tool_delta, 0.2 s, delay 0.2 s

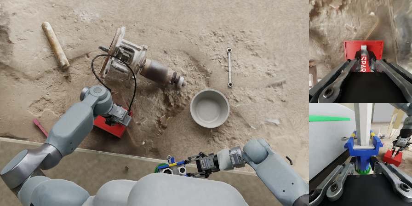R 82 1329 28, -93 30 -20, -22 -2 98, 34. L -145 1477 239, 16 98 -8, -45 0 -89, 14. Camera 1551, 0 98 21, 100 0 0

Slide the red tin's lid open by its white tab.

R500500500500500500466 L452500492500500500486
